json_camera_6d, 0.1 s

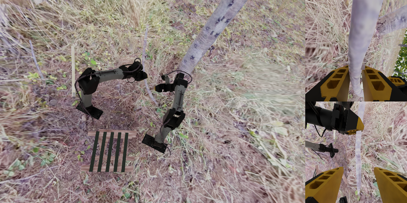R 45 -112 908, -79 -6 61, 61 -21 76, 67. L -66 -208 984, 56 3 83, 82 -21 -54, 20. Camera 1100, 14 -27 -95
{"right": {"position": [0.045, -0.112, 0.908], "rotation": [-0.083, -0.975, -0.208, 0.612, -0.215, 0.761], "gripper": 0.067}, "left": {"position": [-0.066, -0.208, 0.984], "rotation": [-0.162, -0.977, 0.140, 0.816, -0.212, -0.538], "gripper": 0.020}}

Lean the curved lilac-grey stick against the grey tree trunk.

{"right": {"position": [0.045, -0.112, 0.908], "rotation": [-0.082, -0.975, -0.207, 0.612, -0.213, 0.761], "gripper": 0.066}, "left": {"position": [-0.056, -0.218, 0.972], "rotation": [-0.172, -0.978, 0.118, 0.793, -0.209, -0.572], "gripper": 0.000}}
